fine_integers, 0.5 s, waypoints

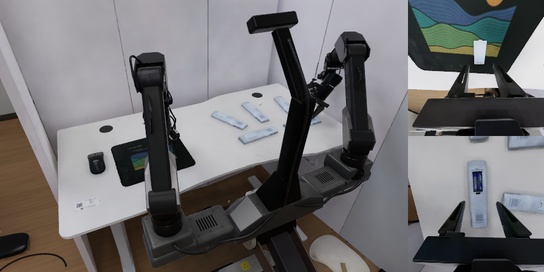R 325 -420 58, 5 50 -86, 100 -7 2, 67. L 312 243 50, 0 -1 -100, 14 -99 1, 49. Camera -472 418 694, 75 -31 -59, -39 -92 0
32463,-41978,5822,-20010,-18696,-5570,6722,31249,24348,4957,31266,2229,-57,4948

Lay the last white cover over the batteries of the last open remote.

32019,-42105,1576,-19300,-19256,-5306,6838,31241,24439,1279,31253,2236,-56,4973
